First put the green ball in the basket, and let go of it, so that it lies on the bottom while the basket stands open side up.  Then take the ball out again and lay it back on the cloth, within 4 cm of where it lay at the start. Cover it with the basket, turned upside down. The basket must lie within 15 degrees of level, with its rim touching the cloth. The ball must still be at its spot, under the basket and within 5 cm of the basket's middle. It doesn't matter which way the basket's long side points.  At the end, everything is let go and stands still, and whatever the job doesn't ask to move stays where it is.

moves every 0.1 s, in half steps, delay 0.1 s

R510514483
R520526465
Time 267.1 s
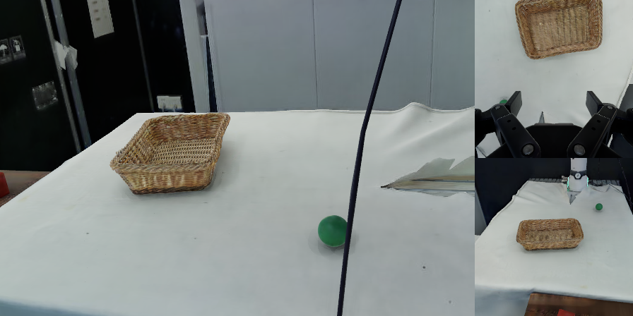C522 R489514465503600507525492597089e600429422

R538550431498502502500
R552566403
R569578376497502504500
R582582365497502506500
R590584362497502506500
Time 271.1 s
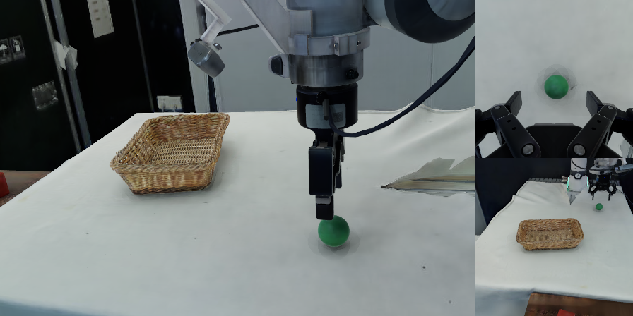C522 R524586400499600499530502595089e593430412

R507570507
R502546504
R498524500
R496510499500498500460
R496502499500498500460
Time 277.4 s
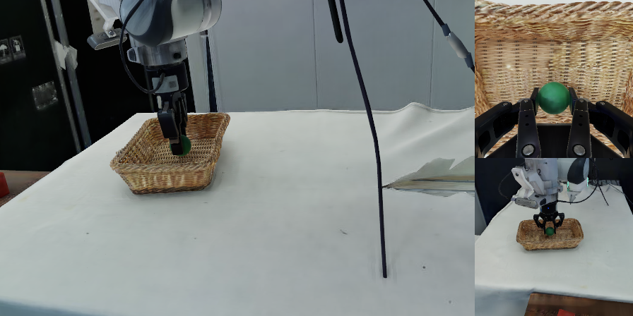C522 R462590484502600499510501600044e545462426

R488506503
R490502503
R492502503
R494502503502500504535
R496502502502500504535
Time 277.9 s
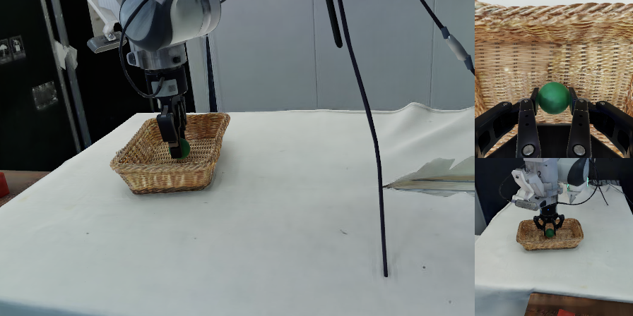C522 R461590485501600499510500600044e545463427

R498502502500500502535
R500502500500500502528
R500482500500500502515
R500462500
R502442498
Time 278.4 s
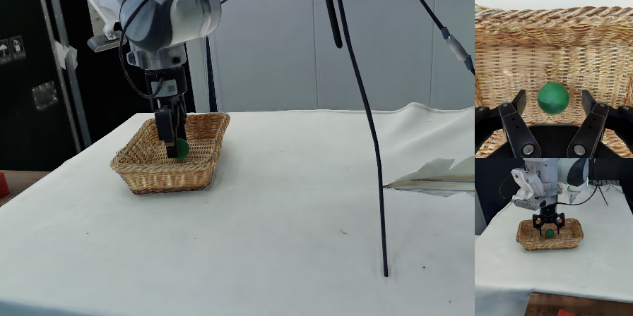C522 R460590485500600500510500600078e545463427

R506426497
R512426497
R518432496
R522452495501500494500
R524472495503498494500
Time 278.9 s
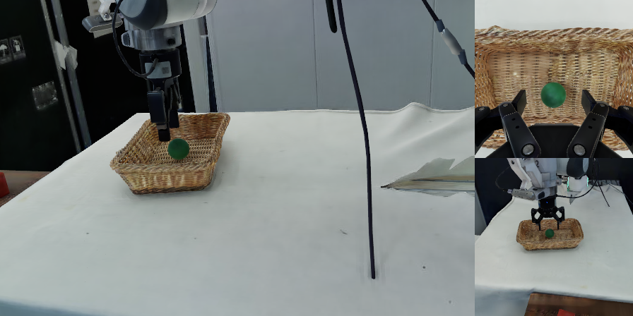C522 R458580485497600498510502599078e547459427

R524486497503498492500
R526492497505498491500
R524492497505498491500
R524492497505498491500
R524492497505498491500
R524492497505498493500
R522492497505498493500
R522492497505498493500
R522492497505498493500
R522492497505498493500
R522492497505498493500
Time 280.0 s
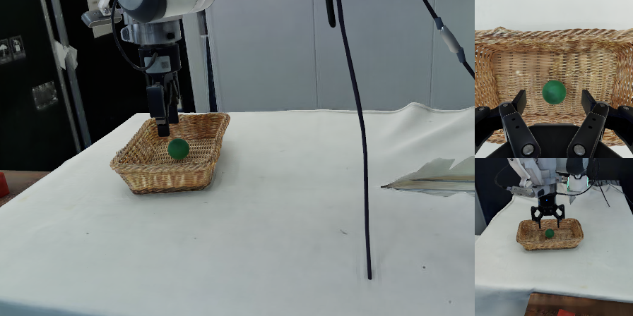C522 R458579485497600498510502600078e548459426

R522492495503500494500
R517492494
R513492494
R512492497
R512494499
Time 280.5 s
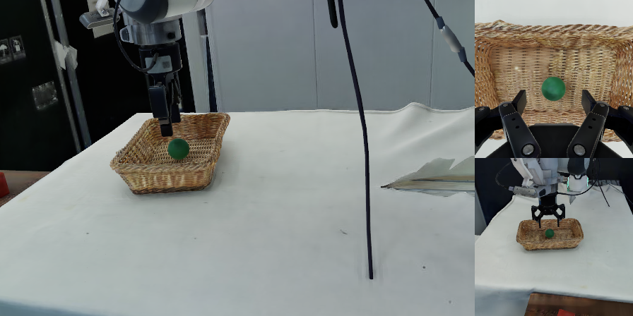C522 R460579485499600500508500600078e548458426

R510494499
R510494497
R510494497
R510494497
R510494497
R510494497
R508494497
R505494495
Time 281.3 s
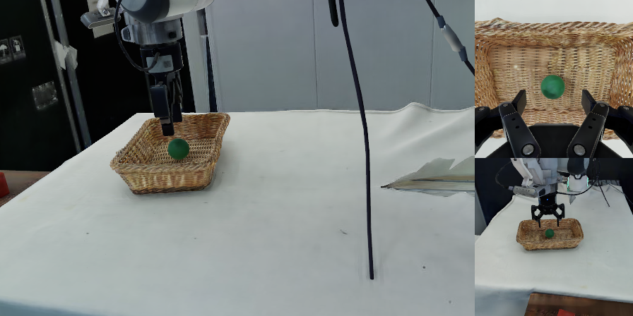C522 R461578485500600500509500600078e548458426

R502496498
hold
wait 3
R500522500
R500542500
R500564500
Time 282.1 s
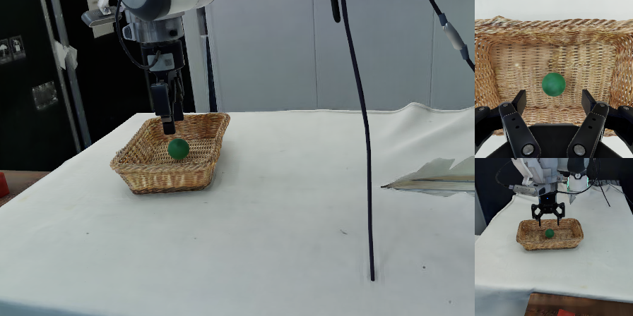C522 R462579484501600499510501600078e548458425

R494580503
R488578503
R484570504
R481550506
R479530507499502506500
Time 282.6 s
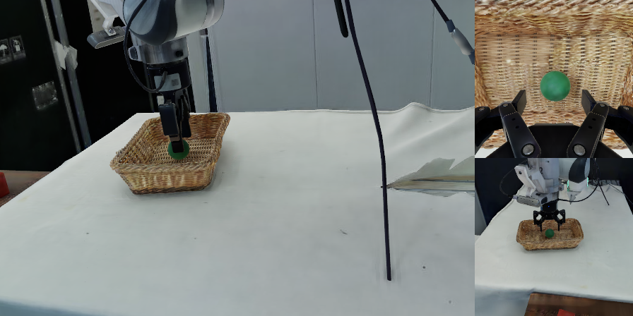C522 R464589484504600501509499600078e546461425

R477516507497502508460
R475510507497502508460
R475510507497502508460
R477510507497502508460
R477510507497502508460
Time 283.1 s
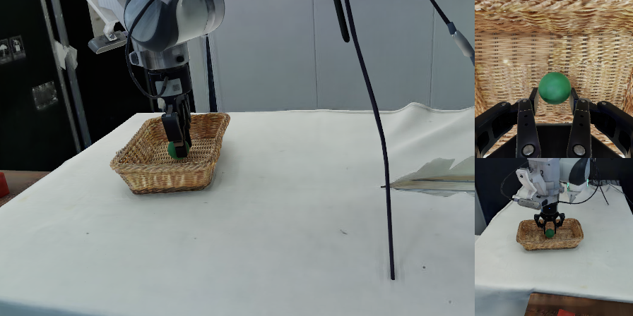C522 R464590484504600501509498600043e546461425

R477510507497502508460
R476486505497502508460
R476462505497502508460
R487420494497502506490
R500380480497502506490
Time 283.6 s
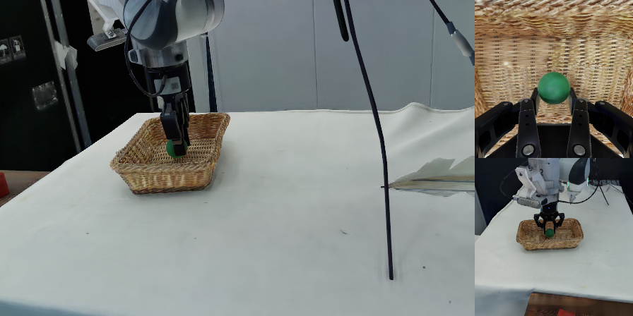C522 R463587484502600502509498600043e548459425

R532368446
R566370415
R598410377
R619448354
R628480345
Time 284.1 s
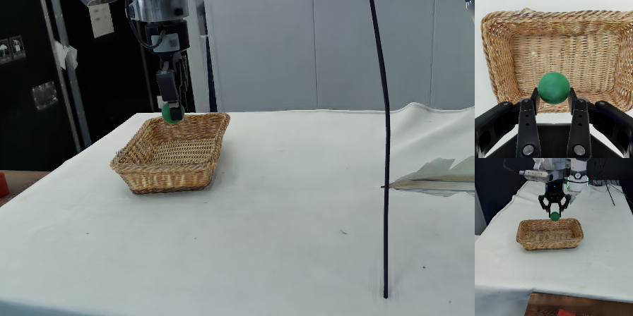C522 R470566472500600500511500599043e561445420

R628496347
R625500353
R621496356
R617490358
R613486359499498506490
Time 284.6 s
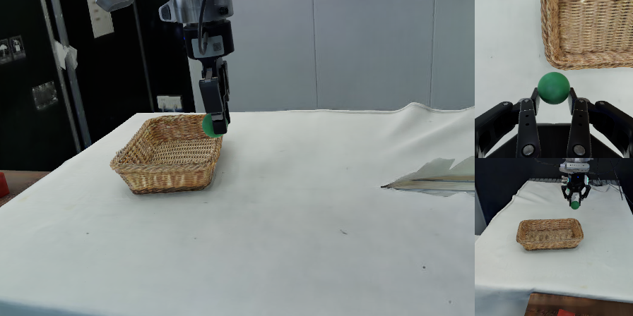C522 R492568444503600501510498599043e582433416

R611484359497498506490
R609484357497498508490
R607490358497498508490
R605498358497498508490
R597530369497498508490
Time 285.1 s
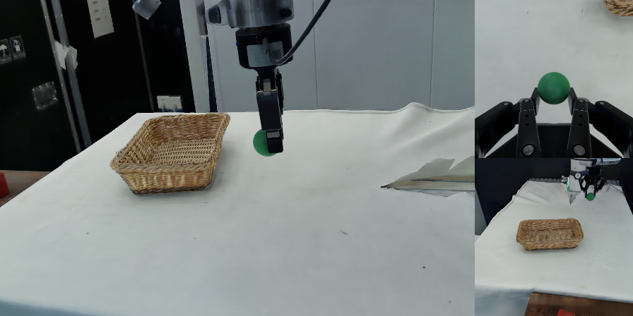C522 R512568418503600501510499599043e600429418

R586562382499500506490
R562594418
R540614447
R515616476
R497612492
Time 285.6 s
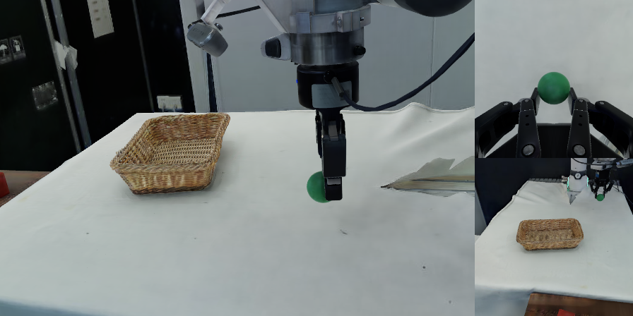C522 R526582401500600499510501600043e600429415

R488592500
R482574502
R478544499
R475522495
R475508495
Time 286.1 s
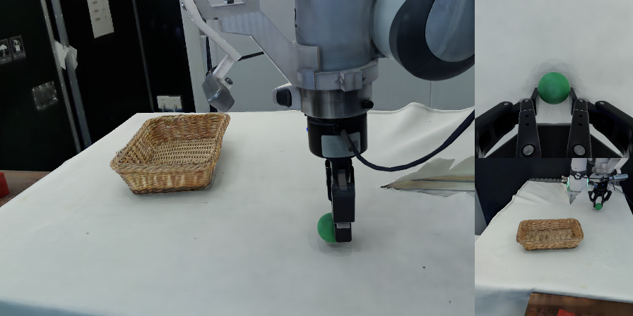C522 R527594402502600501511499599043e585432408

R479502495
R483504496498496502535
R483504496498496502535
R483504496498498502535
R484504498498498502529
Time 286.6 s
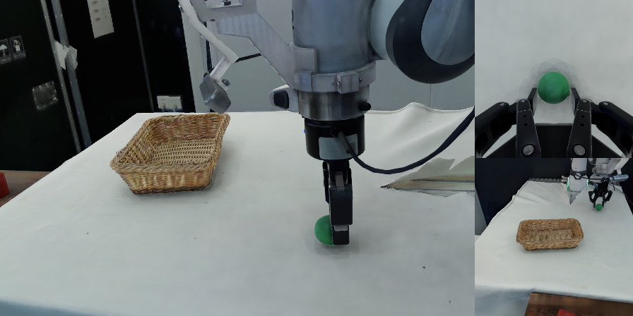C522 R527594401501600500510500599062e584432407

R484504498500498502516
R484504500
R484504500
R484504500
R484504500
R484504500
R484504500
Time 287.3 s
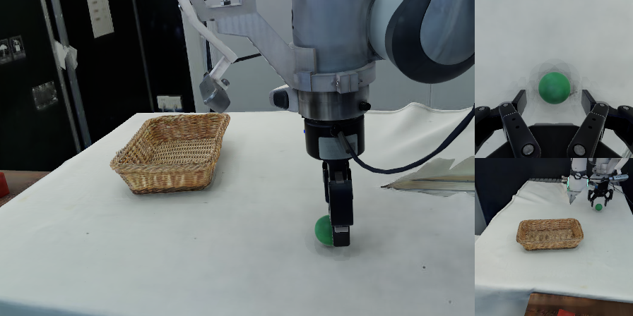C522 R526594401501600500510500599078e584432407

R488504500
R494504501
R496504500
hold
hold
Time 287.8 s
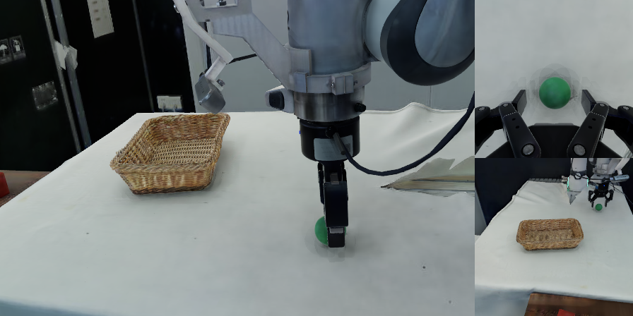C522 R525594401500600501510499600078e586432408

hold
R498476500
R500452500
R495404511
R496360517
R480336549494504503500
R470330580491504505500
R457366624487504506500
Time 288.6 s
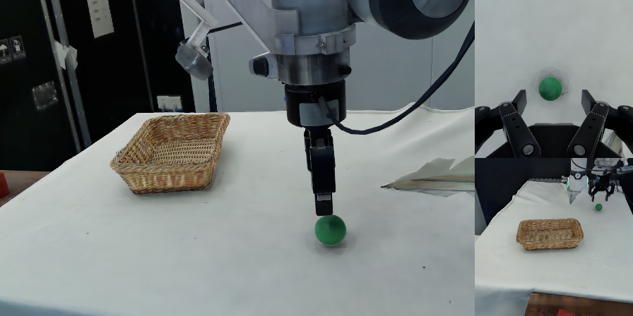C522 R519577405501600501509499600078e597429416

R451408653486502502500
R442450668486502500500
R438480669486502498500
R430494664487500496500
R424504663489500493500
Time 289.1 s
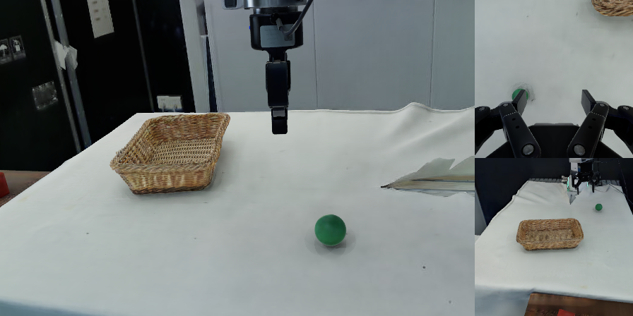C522 R508563435495599489509512599078e603429424

R420506663491500493500
R416508664491498493500
R416508668491498491500
R416506670491498491500
R415506672489498491500
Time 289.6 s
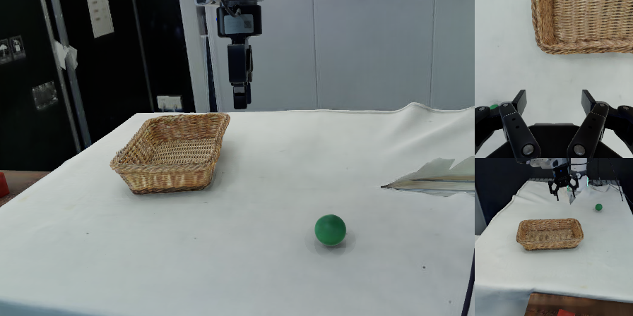C522 R494563464495598481509520598078e580435421

R415504672487500494500
R412504670485500496500
R412502668485500496500
R412502668483498496500
R410502668484498498500
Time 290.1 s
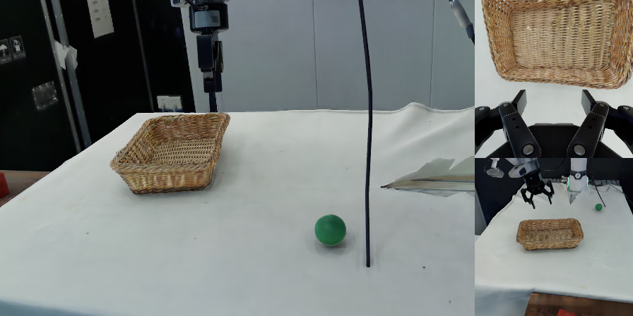C522 R479564495496596473510527596078e557452431

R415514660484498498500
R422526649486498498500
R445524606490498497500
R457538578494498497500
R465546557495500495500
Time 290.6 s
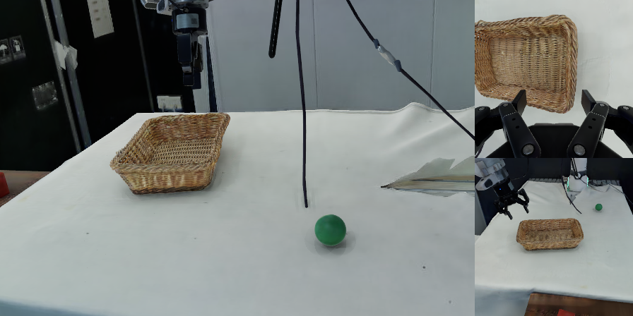C522 R468569519495594465507535593078e547476451

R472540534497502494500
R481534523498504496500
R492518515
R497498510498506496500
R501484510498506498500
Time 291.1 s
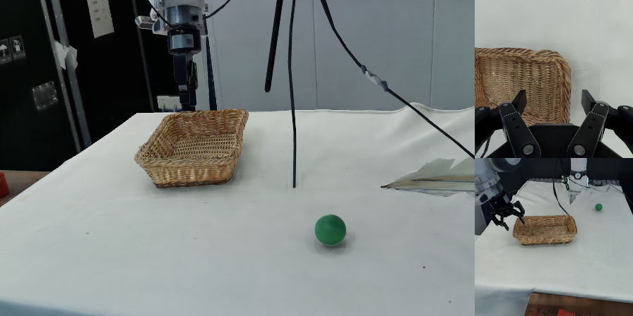C522 R465578521497593464506536593078e546490459

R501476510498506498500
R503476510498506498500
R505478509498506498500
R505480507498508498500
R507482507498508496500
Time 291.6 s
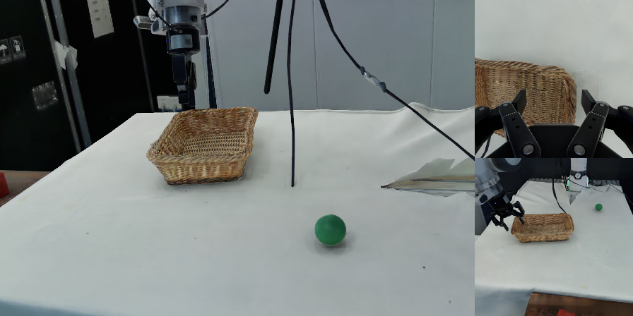C522 R464578522497593465506535593078e546491459

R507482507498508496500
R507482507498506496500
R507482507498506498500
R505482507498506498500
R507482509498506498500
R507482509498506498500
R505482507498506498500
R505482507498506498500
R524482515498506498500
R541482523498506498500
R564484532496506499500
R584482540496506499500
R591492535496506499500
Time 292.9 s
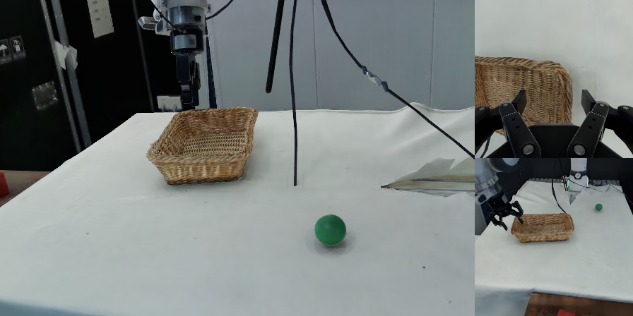C522 R468579525497593464507537593078e547490460

R590500529496506499500
R567522506
R547540486
R527548472
R514548466
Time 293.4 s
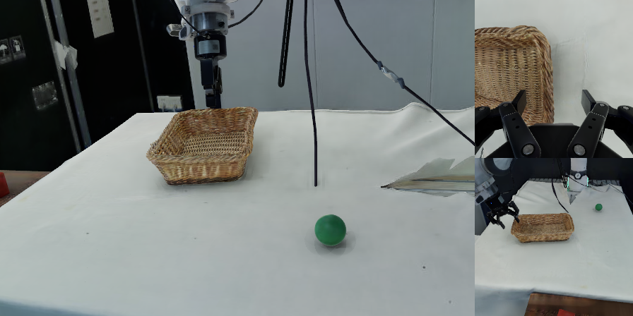C522 R479586528497592462508538592078e548487460

R506532469
R505518477
R507502491
R510490499
R511484505
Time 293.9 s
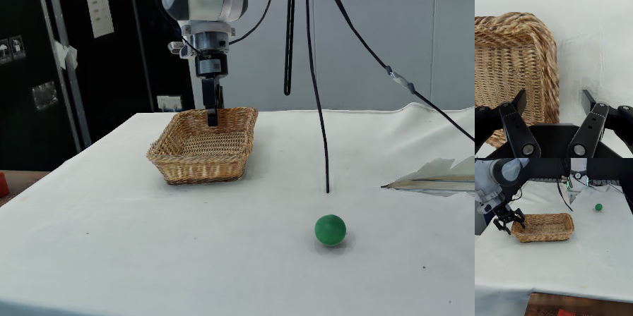C522 R478593523498592462508538592078e546487458

R511482505
R511482505500504502460
R511482505500504502460
R510480503500504502460
R510480503500504502460
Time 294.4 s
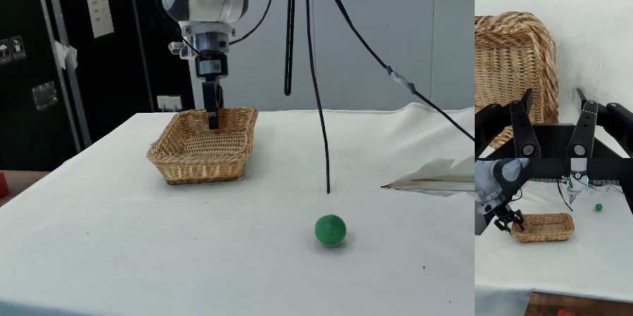C522 R478593523498593462508538592046e546487458

R510480503500504502460
R510480503500504502463
R510458503502504502474
R512440502502504500484
R516402502516506498485
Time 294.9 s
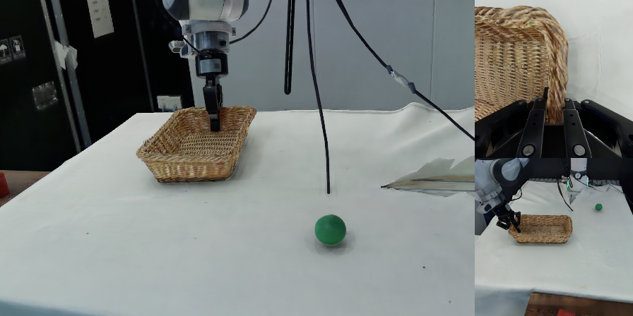C522 R478592523496593462508538592015e546484456

R523372503528506497485
R531340492545508492490
R539318473557512489490
R546318448563514486490
R551328425565514488490
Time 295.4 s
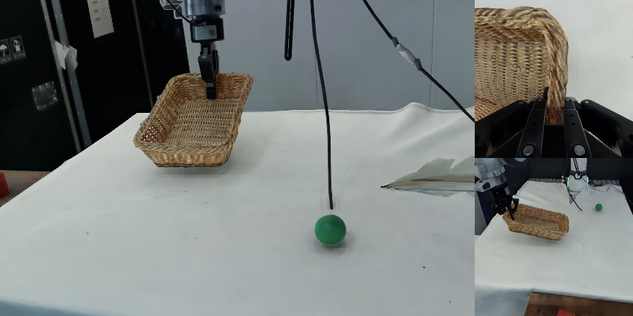C522 R478567527498600491512509599015e549466441

R553356411559514489490
R555380408555512489490
R555404410549512492490
R550418419547510492490
R547426422544510495490
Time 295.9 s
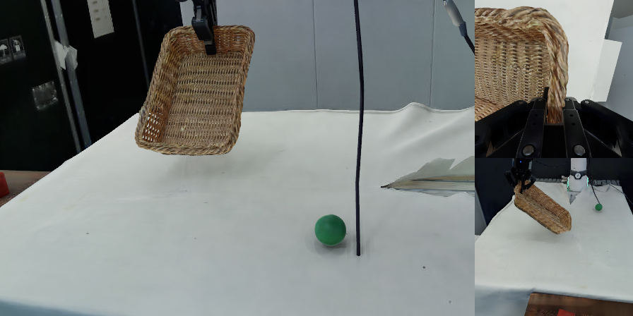C522 R484543512507595530517469594015e561445414

R543430422542508495490
R542430414544508495490
R541430406546508494490
R544428388553508491490
R550426371559510489490
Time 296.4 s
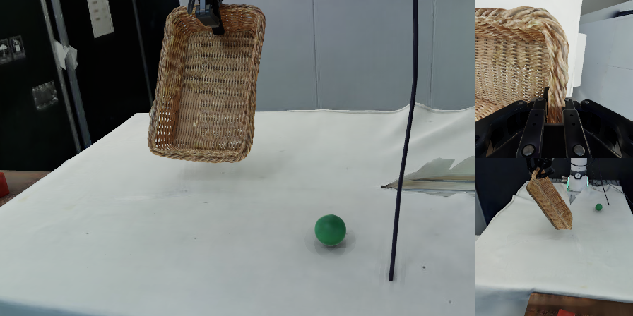C522 R490532494513582555517443580015e575440394

R560424366565512486490
R562414367573514485490
R569410372579512484490
R573410374581512484490
R577422375581510486490
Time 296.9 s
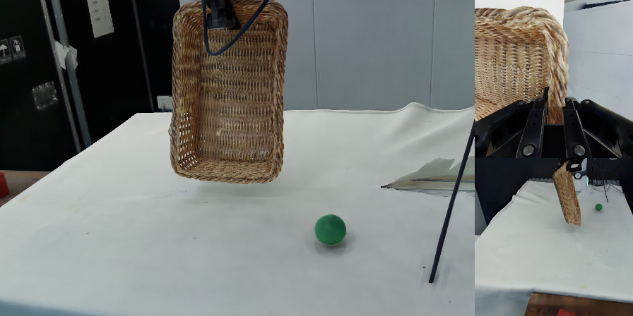C522 R500525463524559577513419558015e588446369

R581432375577510486490
R583452375573510487490
R585464374569510487490
R584478383561508490490
R581488387555508491490
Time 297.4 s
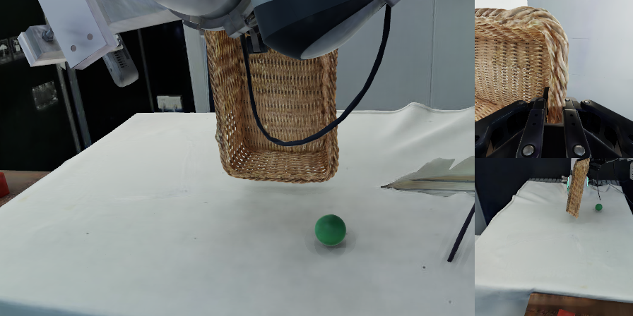C522 R515522437532521592502402521015e601463348

R572494402546508494490
R564500411540508497490
R550502429532506500490
R539504441527506503490
R523504461521506505490
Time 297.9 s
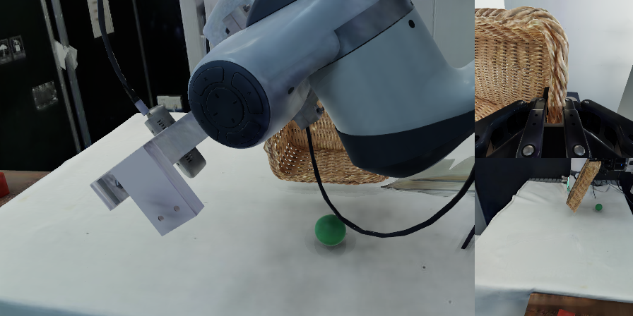C522 R528527420534498594495400500015e609474340

R511504476515504508490
R502496488511504509490
R499488494507504509490
R498482496507506509490
R498482496505506509490
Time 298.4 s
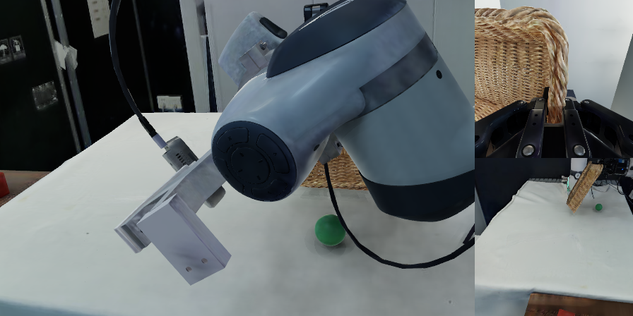C522 R530530418534494594494400496015e610478338

R498482496505506509490
R498482496505506509490
R498480496505504509490
R498480496505504509490
R496482497505504507490
R496484497505504505490
R496484499505504505490
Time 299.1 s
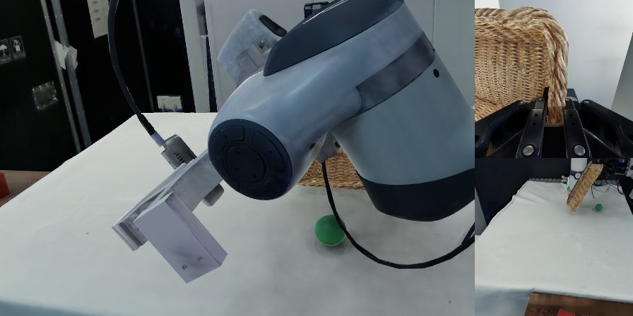C522 R530530417535494594496400495015e610478338

R498484498505504505490
R498486498505502505490
R498486498505502505490
R498486498505502505490
R498486498505502505490
R498486498505502505490
R498486498504502503490
R496486499
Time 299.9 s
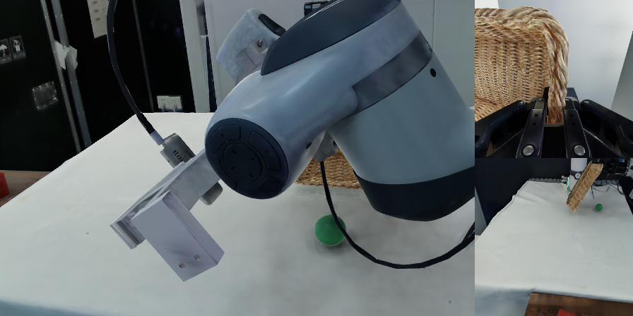C522 R530529417536494593497400495015e610478338

R496488499
R496488500
R496490500
R496490500
R496490500
R496490500
R496490500
R496490500
R496492500
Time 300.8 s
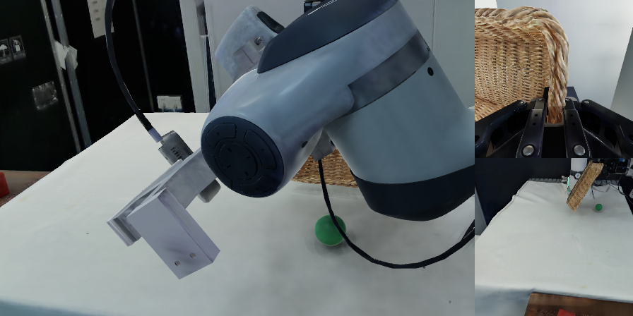C522 R530529417536494593497400494015e609478338

R496494502
R498496502
R498496502
hold
hold
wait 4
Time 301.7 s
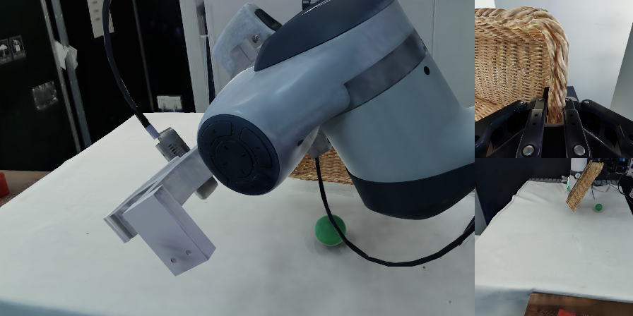C522 R530528417536493593498400493015e609478338

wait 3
R502510500
R502520500
R502526500
R502532500
R499530492496500502514
R494528485495500505506
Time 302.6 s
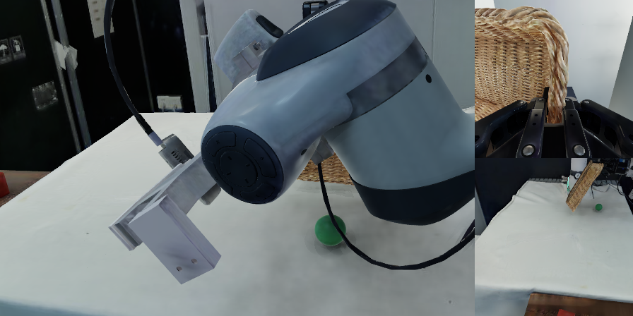C522 R530529417536492593496400492015e609479338

R488530467489500505516
R482538450483502508510
R478550434477502509524
R476560422473504511517
R476572418471504512531
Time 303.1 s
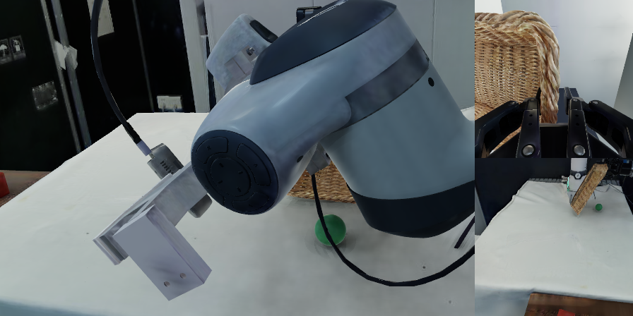C522 R526532410534498594500400498044e607479338

R477582416467506512519
R480592422465506512535
R481600426465506510523
R483614432463506511526
R486626433463506511514
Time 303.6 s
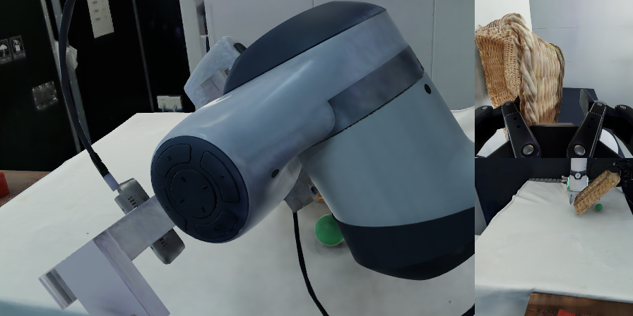C522 R521545397534515593506401514081e603480338

R484640436461504513507
R482648436461504513500
R484648439463504513500
R487644443465504512500
R490628453469504510500
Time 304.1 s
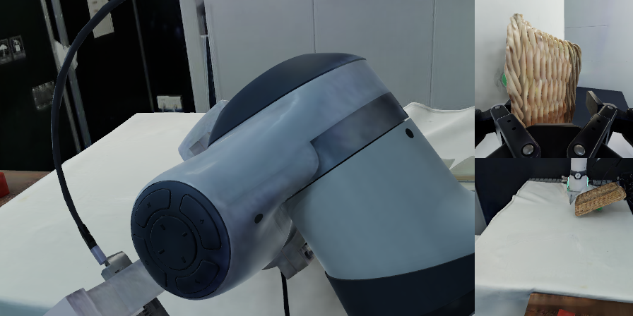C522 R517568388532534588513406532089e597482338

R493612461475504509500
R493586463483504506500
R493568463486504504500
R488550453490502503500
R485540445492502503500
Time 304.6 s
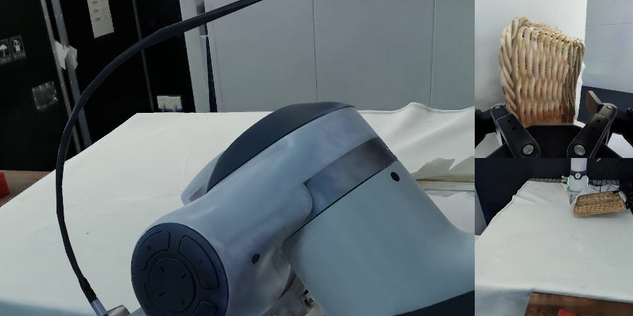C522 R516580384532542585515409539089e592484338

R481532432492502503500
R482526420494504501500
R481520414492506501500
R479516414490506501500
R482492424480506504500
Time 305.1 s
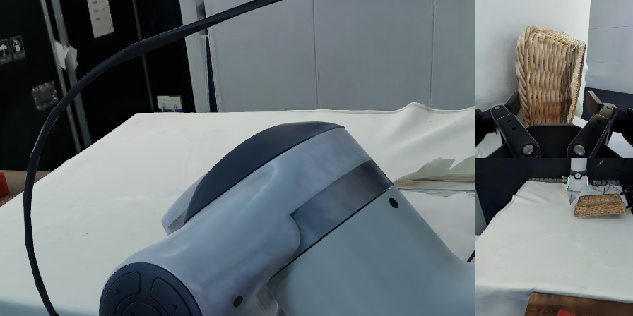C522 R511580373530544585516410541089e589486338

R488472433473506507500
R497442446465506510500
R506418455457508511500
R518416464455506510500
R527428472457504507500
